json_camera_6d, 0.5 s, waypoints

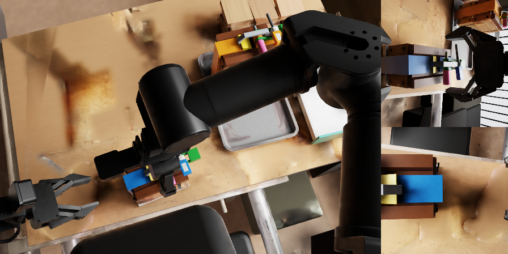R -77 94 825, -17 36 92, -38 -88 28, 103. L -220 143 791, 80 -15 58, 37 89 -29, 50. Camera 932, 0 -31 -95
{"right": {"position": [-0.077, 0.094, 0.825], "rotation": [-0.911, 0.298, -0.286, -0.377, -0.882, 0.281], "gripper": 0.103}, "left": {"position": [-0.220, 0.143, 0.791], "rotation": [0.468, -0.440, -0.767, 0.365, 0.886, -0.286], "gripper": 0.050}}

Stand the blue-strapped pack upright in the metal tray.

{"right": {"position": [-0.086, 0.115, 0.869], "rotation": [-0.914, 0.292, -0.281, -0.371, -0.883, 0.289], "gripper": 0.103}, "left": {"position": [-0.220, 0.143, 0.791], "rotation": [0.468, -0.440, -0.766, 0.366, 0.886, -0.286], "gripper": 0.050}}
